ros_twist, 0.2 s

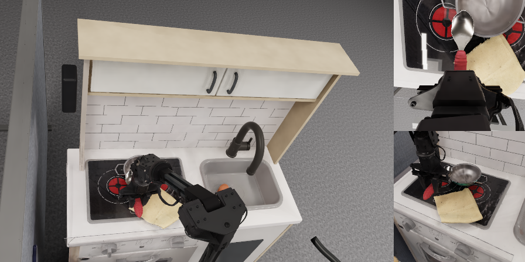R 253 82 64, -3 0 -100, 15 -99 0, 22. Camera -203 242 891, 61 -32 -73, -19 -95 26

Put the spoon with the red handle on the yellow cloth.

twist: {linear: {x: -0.073, y: -0.172, z: -0.020}, angular: {x: -0.01, y: 0.02, z: -0.81}}
gripper: {position: 0.000}
